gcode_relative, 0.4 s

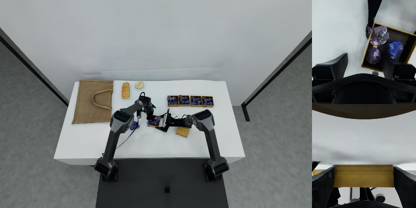R 345 7 17, 23 84 -50, -96 26 0, 85. L 399 62 27, 0 -17 -99, -100 -4 0, 66. Camera -116 29 1141, 48 0 -88, 0 -100 0

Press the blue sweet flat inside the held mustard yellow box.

T1 G91 G1 X0.0 Y0.0 Z0.0 A0.0 B0.0 C0.0 S82.8
T2 G91 G1 X0.1 Y-0.4 Z-0.2 A0.0 B0.0 C0.0 S67.4
